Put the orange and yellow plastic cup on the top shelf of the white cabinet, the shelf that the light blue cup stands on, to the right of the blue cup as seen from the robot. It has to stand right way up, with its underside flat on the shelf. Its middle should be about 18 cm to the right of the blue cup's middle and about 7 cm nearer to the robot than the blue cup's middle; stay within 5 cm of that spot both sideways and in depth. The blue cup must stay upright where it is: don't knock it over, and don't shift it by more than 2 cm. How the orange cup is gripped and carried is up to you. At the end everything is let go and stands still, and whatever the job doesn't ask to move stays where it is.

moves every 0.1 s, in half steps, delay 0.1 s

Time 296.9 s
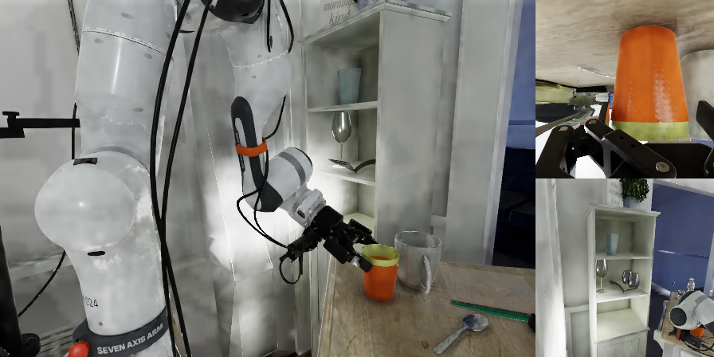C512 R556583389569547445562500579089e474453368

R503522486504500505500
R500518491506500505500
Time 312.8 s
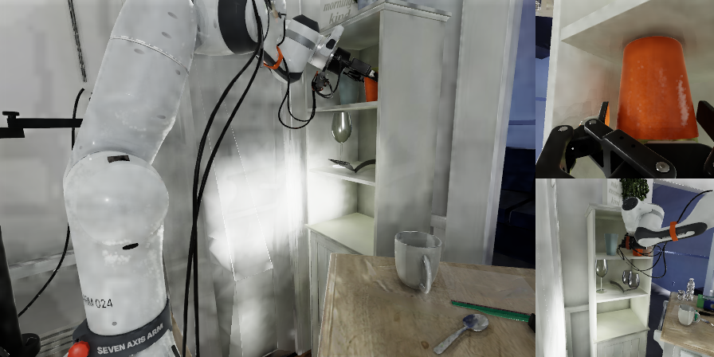C512 R587477481586550490512499599089e473459383

R426482504
R400476497
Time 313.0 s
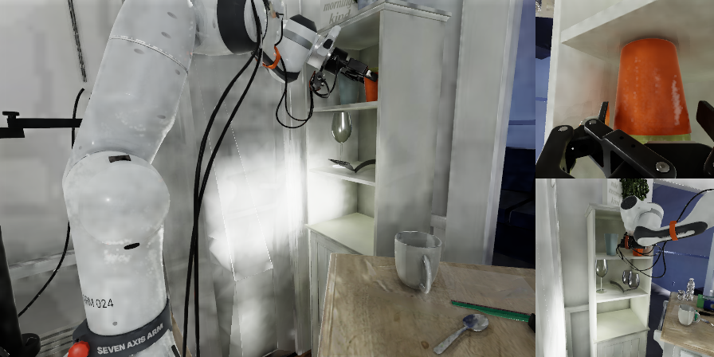C512 R585477483586550490512499599089e472458383

R381476490
R371476475
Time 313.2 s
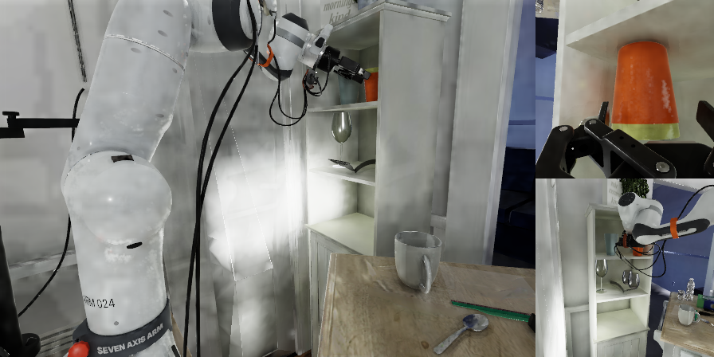C512 R578474484586550490512498599089e469457383

R367476464
R384482455
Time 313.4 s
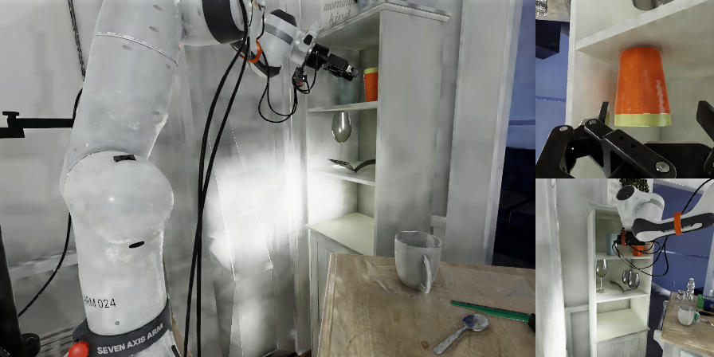C512 R569472484586550490512498599089e465454381

R399488452
R434498458
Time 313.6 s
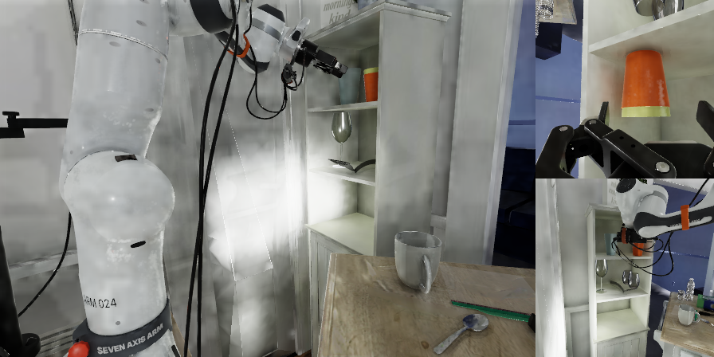C512 R561469482586550490512498599089e460451377

R462506469
R482512479
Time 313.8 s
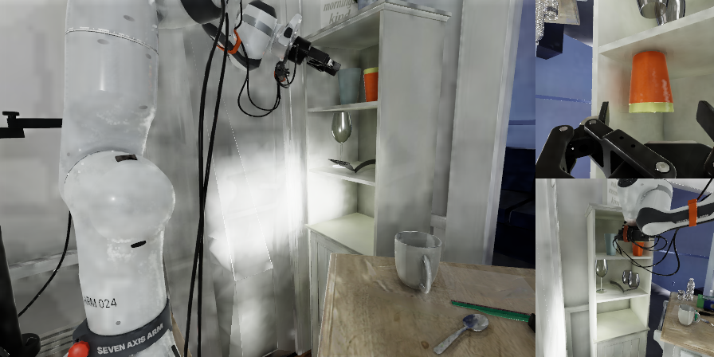C512 R556468480586550490512498599089e457449375

R491516486
R495514488
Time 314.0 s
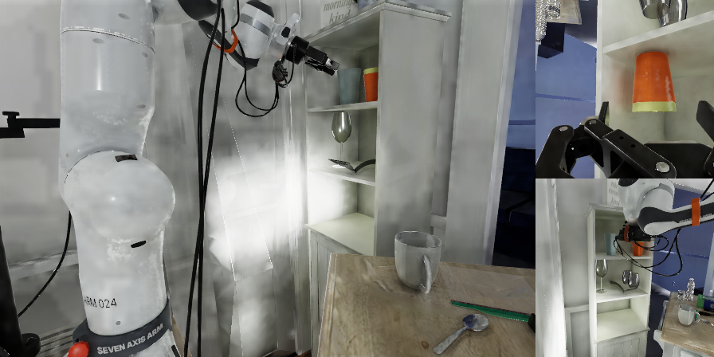C512 R555468479586549490513498599089e456448374

R495510488
R496506491
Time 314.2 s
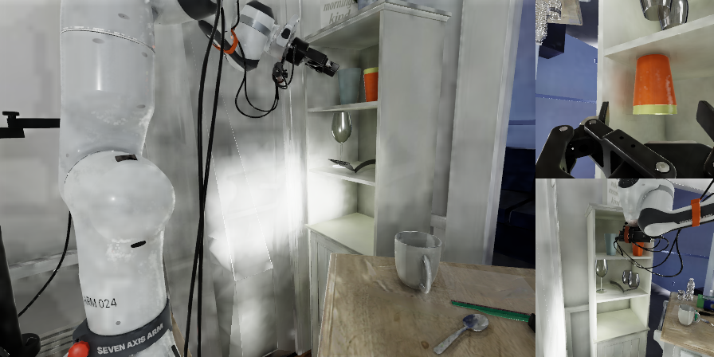C512 R555469479586550489513499599089e456448373

R496502495
hold
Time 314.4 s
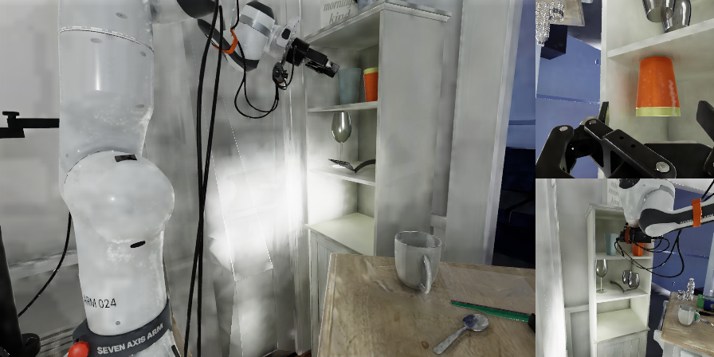C512 R555470478586550489513499599089e456448373

R498500504
R501500507
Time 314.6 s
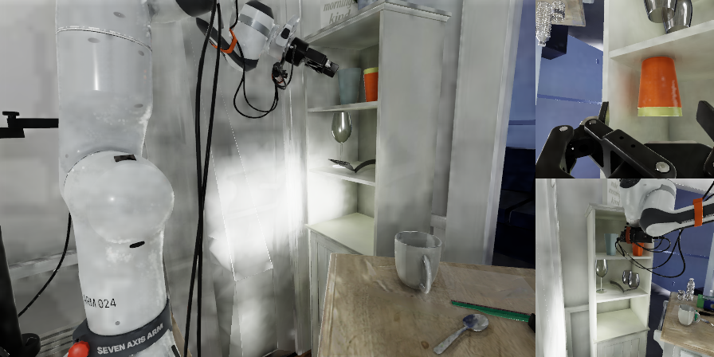C512 R554470477586550489513499599089e455448372

R502500505
R503500504
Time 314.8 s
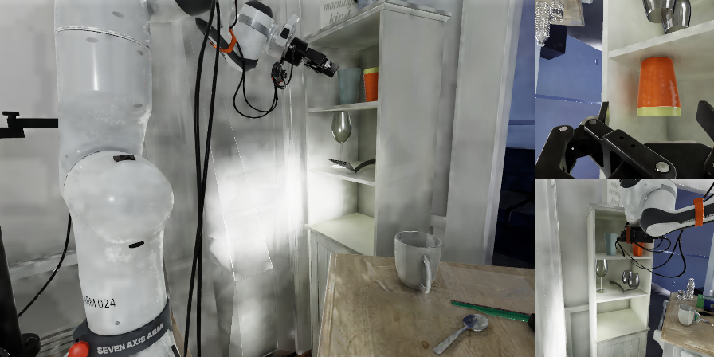C512 R554469477586550489513499599089e455447372

hold
hold
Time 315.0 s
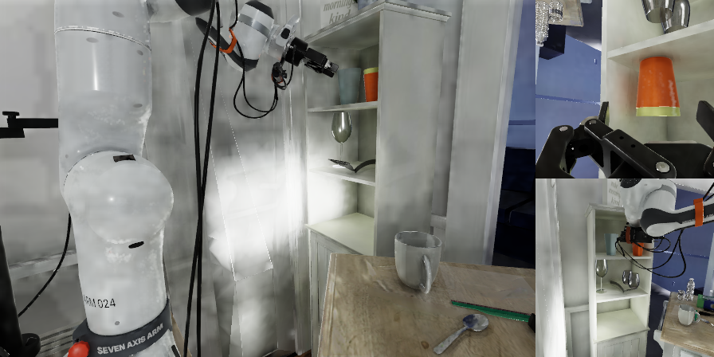C512 R554470477586550490512499599089e455447372

hold
hold
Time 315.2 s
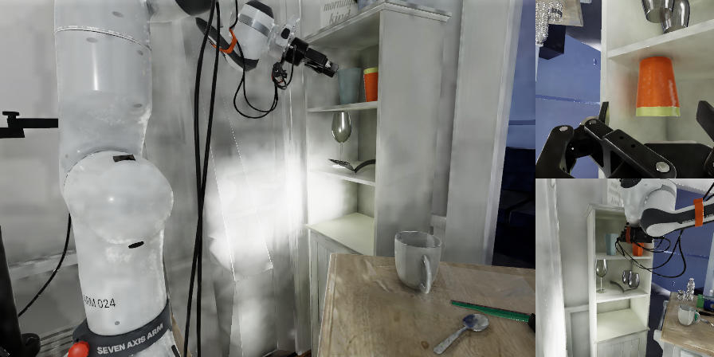C512 R554470478586550490512499599089e455447372

hold
hold
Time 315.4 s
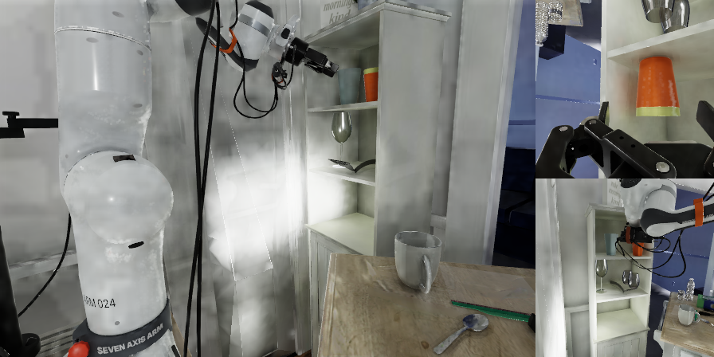C512 R554470478586550490512499599089e455447372

hold
hold
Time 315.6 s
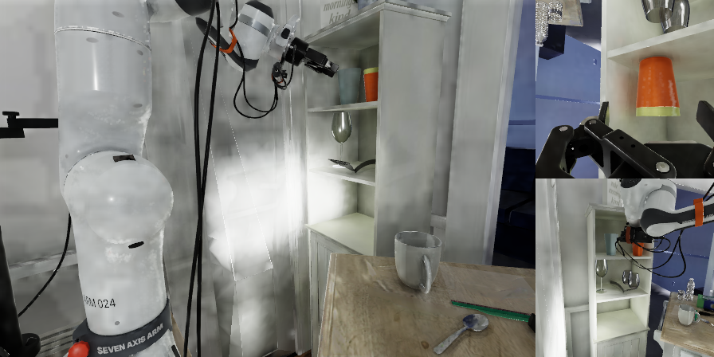C512 R554470478586550490512499599089e455447372

hold
hold
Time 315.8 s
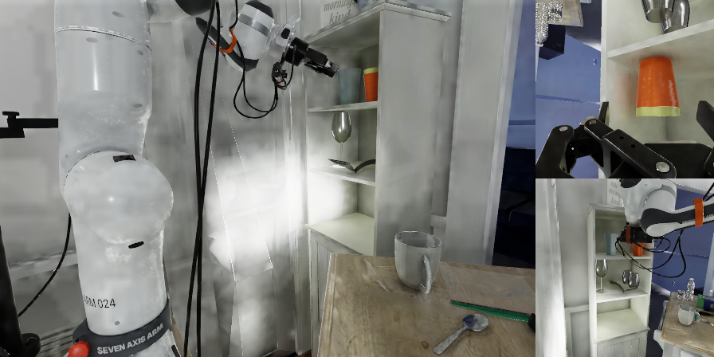C512 R554470478586550490512499599089e455447372

hold
hold
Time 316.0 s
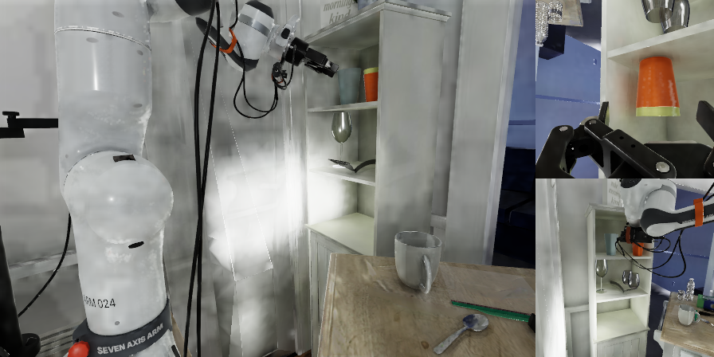C512 R554470478586550490512499599089e455447372

hold
hold
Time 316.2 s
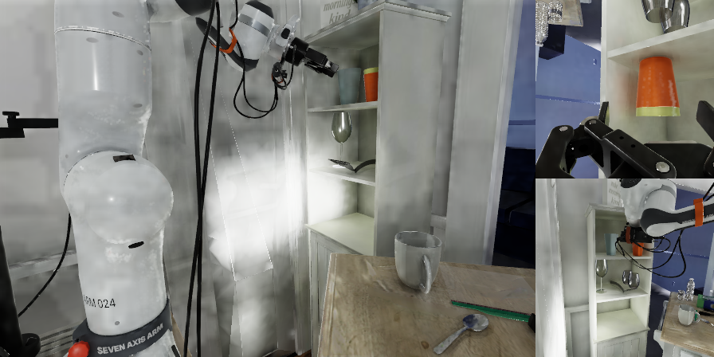C512 R554470478586550490512499599089e455447372

done
